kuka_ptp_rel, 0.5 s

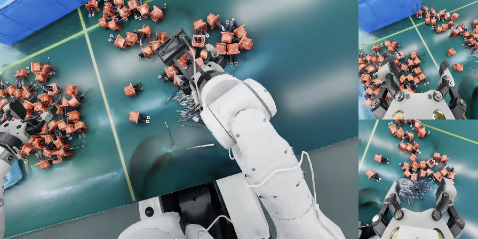R joints -96 -67 95 -130 -66 -6 69, 402 -254 167, 68 19 -71, 31 -95 5, 98. L joints 87 -57 -78 -119 56 0 -47, 458 192 187, 74 -36 -56, -43 -90 1, 102. Camera 209 -269 713, 14 17 -98, -32 -93 -21

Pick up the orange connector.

R: PTP_REL {A1 -6.63, A2 7.47, A3 2.94, A4 -1.52, A5 7.18, A6 -5.47, A7 2.09}
R: GRIP(79.4)
L: PTP_REL {A1 -5.69, A2 0.08, A3 6.24, A4 9.52, A5 -1.61, A6 -15.09, A7 6.99}
L: GRIP(87.2)
